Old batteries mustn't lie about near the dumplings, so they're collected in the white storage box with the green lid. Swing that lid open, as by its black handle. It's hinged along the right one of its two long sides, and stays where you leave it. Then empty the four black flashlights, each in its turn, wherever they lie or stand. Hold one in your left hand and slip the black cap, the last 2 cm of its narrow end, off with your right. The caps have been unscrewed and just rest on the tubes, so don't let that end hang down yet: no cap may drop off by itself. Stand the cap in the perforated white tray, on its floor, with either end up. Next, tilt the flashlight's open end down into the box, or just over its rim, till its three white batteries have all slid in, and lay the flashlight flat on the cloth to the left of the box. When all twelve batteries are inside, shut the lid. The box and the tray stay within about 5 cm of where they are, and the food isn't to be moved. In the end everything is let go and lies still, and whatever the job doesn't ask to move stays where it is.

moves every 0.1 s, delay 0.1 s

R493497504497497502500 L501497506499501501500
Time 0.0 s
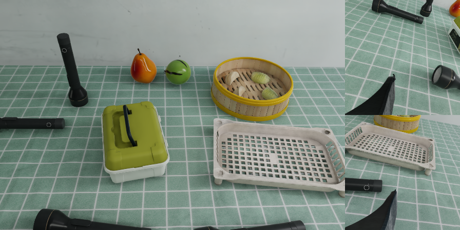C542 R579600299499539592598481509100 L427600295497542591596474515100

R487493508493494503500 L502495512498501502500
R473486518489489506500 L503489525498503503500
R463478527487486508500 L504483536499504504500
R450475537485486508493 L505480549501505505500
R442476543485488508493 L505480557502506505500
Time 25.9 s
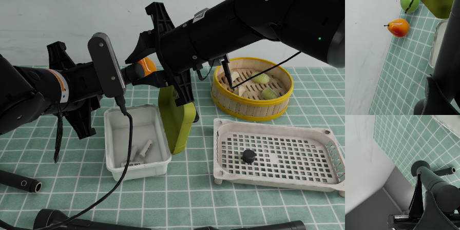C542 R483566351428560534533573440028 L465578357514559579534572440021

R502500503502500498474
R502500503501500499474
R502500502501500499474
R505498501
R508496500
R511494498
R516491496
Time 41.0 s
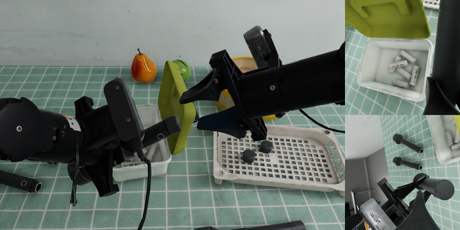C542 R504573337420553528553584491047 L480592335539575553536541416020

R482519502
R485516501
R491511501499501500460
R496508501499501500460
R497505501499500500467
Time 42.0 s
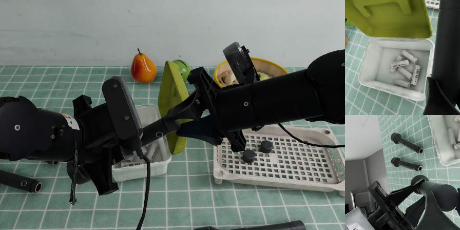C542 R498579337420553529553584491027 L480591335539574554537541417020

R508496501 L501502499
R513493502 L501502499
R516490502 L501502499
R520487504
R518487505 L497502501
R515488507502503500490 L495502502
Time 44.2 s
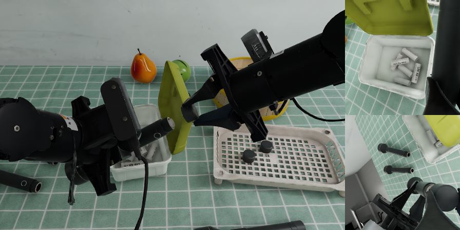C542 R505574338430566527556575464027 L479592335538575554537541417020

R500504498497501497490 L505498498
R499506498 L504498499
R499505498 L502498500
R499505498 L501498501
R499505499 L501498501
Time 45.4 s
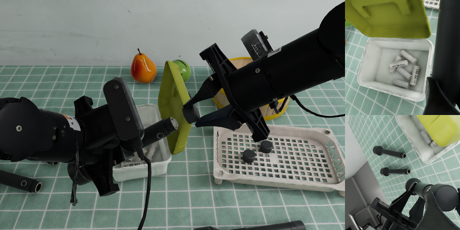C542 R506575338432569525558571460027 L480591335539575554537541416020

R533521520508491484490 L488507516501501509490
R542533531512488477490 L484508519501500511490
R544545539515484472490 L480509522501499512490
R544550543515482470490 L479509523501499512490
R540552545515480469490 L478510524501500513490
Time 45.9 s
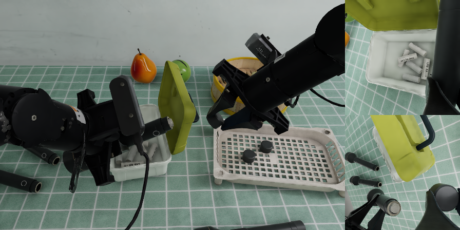C542 R518587347447581525579558478027 L476594341531578554530546416020

R538551548515479469490 L478510525500500513490
R536551550515479470490 L478510525500500514490
R536550552516479471490 L477509524501500514490
R533548548514480474490 L477509524501500514490
R530545545513481477490 L477509524501500514490
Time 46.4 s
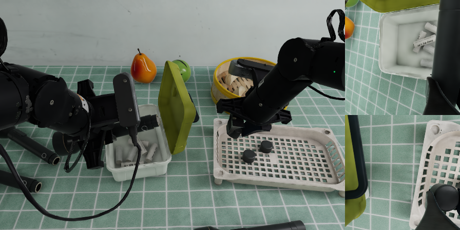C542 R532610364477593528597521512027 L469598351517582554521551416020

R522537534510486484490 L472511530501500517490
R515530525508490489490 L467513536501500521490
R508520516505495495490 L462513545502501531490
R504515511504498498490 L459511551503503539490
R503507507503499500490 L468502542504506543490
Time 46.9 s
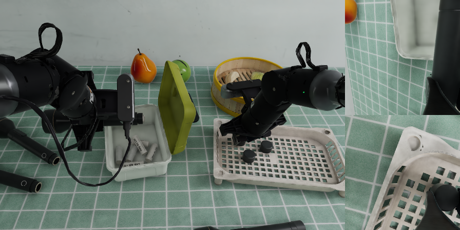C542 R539626373489594532596501529027 L459604366494583555503555417020

R503501506503500500490 L481494530503509545490
R503501503502500500517 L493489516502508539490
R503501502501500500517 L497487508502507533490
R503501502501500500514 L495490503502503521490
R503501502 L494493501501501511490
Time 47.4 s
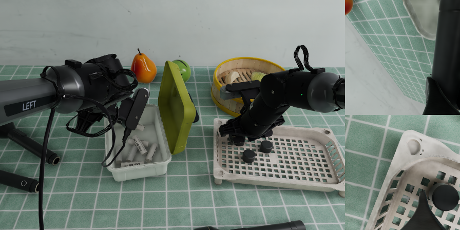C542 R539627375489593534596500529042 L455603377462569561465550421020

R503494501 L493492500501499505490
R503487499 L493489499500499504490
R503477499501501501500 L493485499500499503490
R503468500501502502500 L494481499500500503490
R497461501500505508500 L495483498
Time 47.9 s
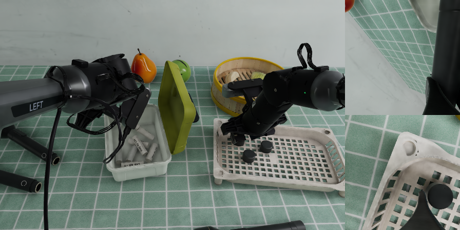C542 R540625375489593535596500529042 L455601377459567562462549422020

R490457502499508514500 L494485497
R483458501498510517505 L494489497
R481462499498510518505 L494491497
R482469498498508516500 L485493487497498498490
R484473498498507514500 L475493475493498494490
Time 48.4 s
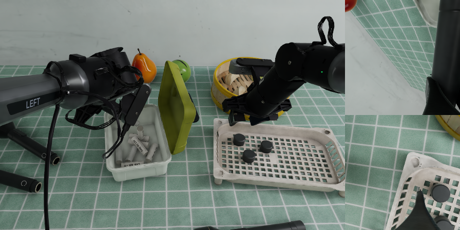C542 R537612375479591535597515519047 L455598377459567562461549422020

R486476499498506511500 L461501457488496488490
R488478499498506510500 L450509445485495484490
R492482499499504507500 L451524438484494482490
R494486499500502505500 L455534435483493482490
R496488499500501503500 L463542433482492482490
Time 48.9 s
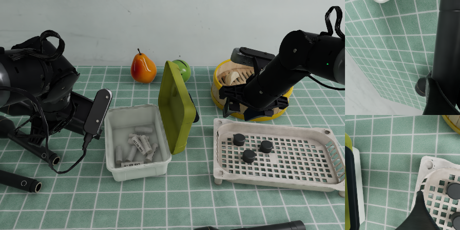C542 R533608375471590534596526512047 L439601358470584546477540411020

R497488500 L468545432481491482490
R497488500 L473543432481491483490
R497489500 L476540432482491483490
R498491500 L482535446487493487490
R499494500 L488531459492495491490
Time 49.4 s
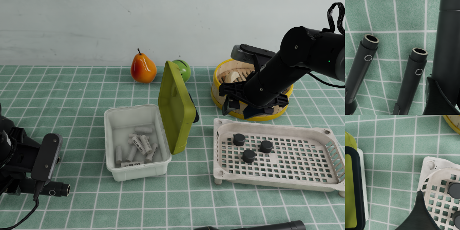C542 R532606375470589534595528512047 L426618331488598518498518402020

R499497500 L494525477496497495490
L497521488499499498490
L498514494
L498510494
L499507493498500500526
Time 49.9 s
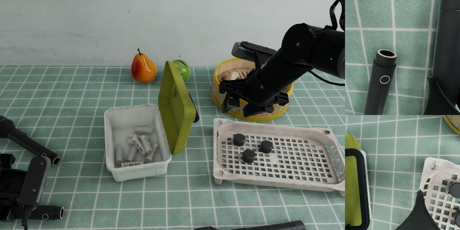C542 R532605375469589534595529511047 L425625325493599515502515401020

L499506493497500500526
L498506492497500500521
L498506492497500500500
L499506492
L499504494
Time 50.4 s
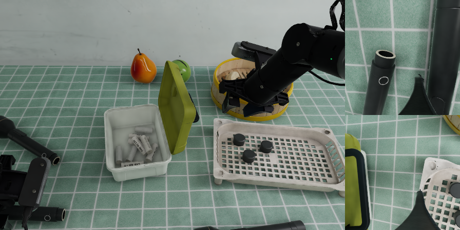C542 R532605375469589534595529511047 L425626324493599515502515401045

L499502497
hold
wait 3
L503487498
L506474498500499499500
L528468497499499495500
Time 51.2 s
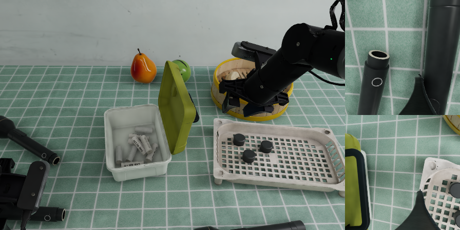C542 R532605375469589534595529511047 L424626323493599513502513401045

L551467499500498492500
L570475498499497489505
L578480497499496487505
L581483496498496487507
L582483496498495487505
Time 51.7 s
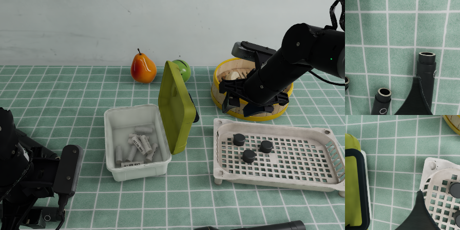C542 R532605375469589534595529511047 L446617322504599510505510401051

L582485495498495487506
L582488494498495487500
L582490492497495487505
L583490493497495487500
L583490493498495487500
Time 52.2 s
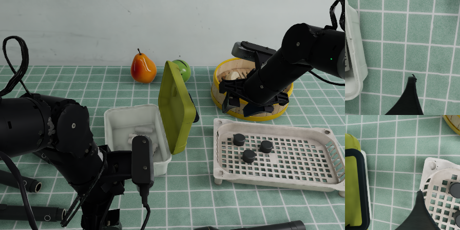C542 R532605375469589534595529511047 L479613319520598507510505401060

L584490493499495486500
L584491493500495486500
L584493493500495486500
L574495494500495488500
L565497494500495489500
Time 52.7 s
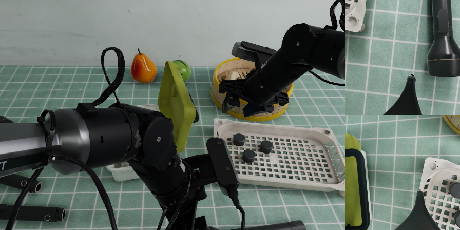C542 R532605375469589534595529511047 L511612315534594505515500401060

L547501497500496492500
L535504499501497494500
L521501501501498496500
L514497502501498496500
L509493502501499497500
